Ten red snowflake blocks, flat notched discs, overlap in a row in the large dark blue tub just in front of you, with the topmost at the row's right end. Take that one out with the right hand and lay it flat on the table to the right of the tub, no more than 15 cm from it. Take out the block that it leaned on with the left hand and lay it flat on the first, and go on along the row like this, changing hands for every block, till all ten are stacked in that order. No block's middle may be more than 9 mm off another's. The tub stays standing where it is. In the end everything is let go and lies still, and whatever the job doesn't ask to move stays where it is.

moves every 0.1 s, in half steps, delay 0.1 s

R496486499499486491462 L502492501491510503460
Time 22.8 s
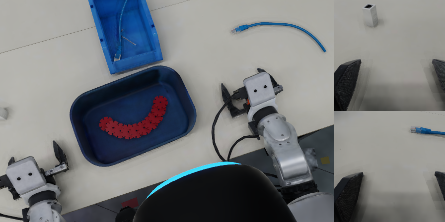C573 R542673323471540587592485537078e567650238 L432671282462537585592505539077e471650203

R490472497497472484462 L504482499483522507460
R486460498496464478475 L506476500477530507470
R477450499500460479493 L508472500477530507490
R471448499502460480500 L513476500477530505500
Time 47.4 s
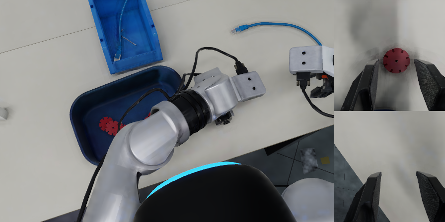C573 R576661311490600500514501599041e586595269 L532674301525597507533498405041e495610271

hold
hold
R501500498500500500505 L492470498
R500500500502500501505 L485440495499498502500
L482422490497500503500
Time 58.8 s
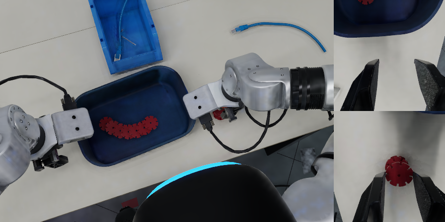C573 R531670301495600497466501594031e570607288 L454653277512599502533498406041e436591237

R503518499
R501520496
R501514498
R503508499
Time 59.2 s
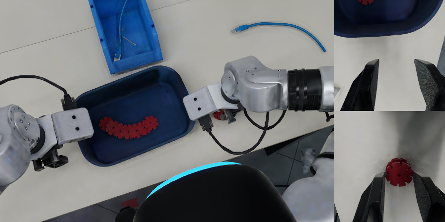C573 R531672301495600497467501594031e569608288 L454653277512599502533498406041e436591237

R503504499
R503504499
R503504499
R504504499
R502504501
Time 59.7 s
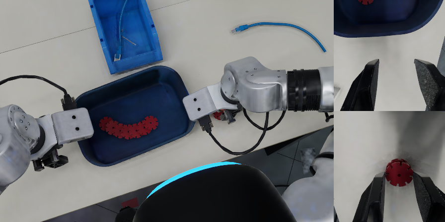C573 R531672301495600497466501594031e569608288 L454653277512599502533498406041e436591237

hold
hold
hold
R499500497500500500514
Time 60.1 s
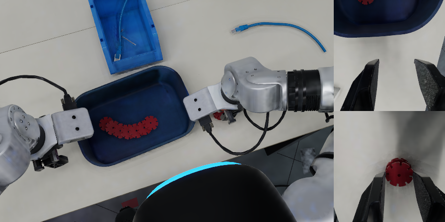C573 R531672301495600497466501594031e569608288 L454653277512599502533498406041e436591237

R499500497500500500510
R500500500500502500506
hold
hold
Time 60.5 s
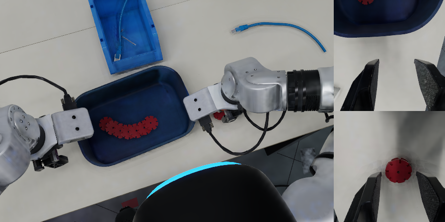C573 R531673301495600497467501594040e570608288 L454653277512599502533498406041e437591238

hold
R522484503499508502500 L527504513500494500505
R548468509499516502500 L555510526500488500505
R554464509499518502500 L565510527498486499500
R555470507497518503500 L566514525498484499500
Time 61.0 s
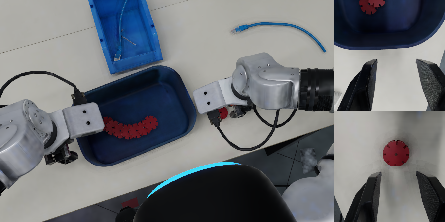C573 R538669304495600499476500597040e575605284 L461655281511599502536498407045e439591244

R562476509496518505500 L564518529500482500500
R564480510499520504500 L562518528500484500500
R565484512499520504500 L560518529501484498500
R569486513499520504500 L561520532501482498500
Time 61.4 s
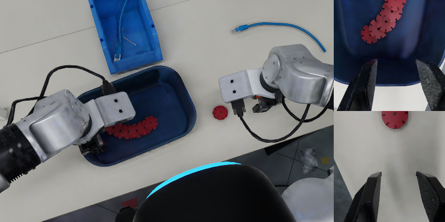C573 R549665305493600499487500599040e581600278 L472658285510599503544498410045e444595255

R569486515499520504500 L561522527501484498500
R569488515499520504500 L560522529500484500500
R571488514499520504500 L560526529500484500500
R574490513499522504500 L558524529500484500500
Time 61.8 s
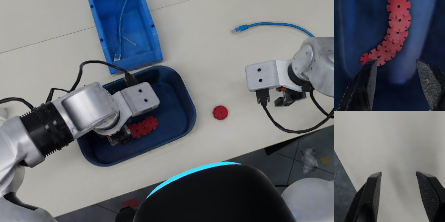C573 R561663308492600500499500600040e585597272 L483664290510599504551498414045e452600264

R566492510497520501500 L545526525500486500500
R554494509497516501500 L534524519500488500500
R548496507497514501500 L527522515503490499500
R541496504499512502500 L522518511503492499500
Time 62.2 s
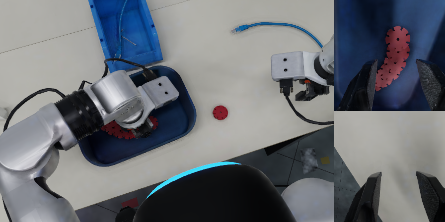C573 R570662310490600500508501600040e586596269 L490669294510599505557498418045e459605268

R535496503499512502500 L520514510
R531496501500510500500 L518510508500496500500
R527498500498508499500 L517508507
R523498499498508499500 L511506506
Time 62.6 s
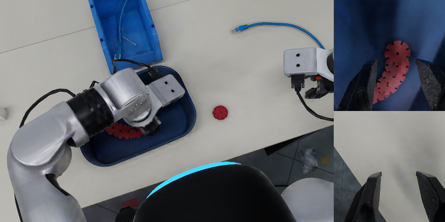C573 R574661311490599501512500599040e586595269 L492671295509599506560499420045e462608270

R518500497498506499500 L508508502e510494503
R511500497 L504512499e506496502
R509500497 L503514497
R509500497 L505508497
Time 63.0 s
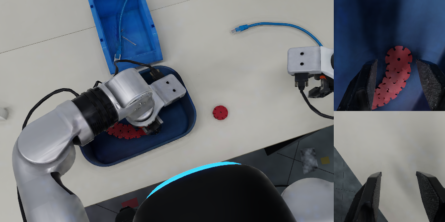C573 R575661311489599501513501599040e586595269 L493673296510599505560499420045e463608270

R508500496 L504504499
R508500496
R507500498
R505500497
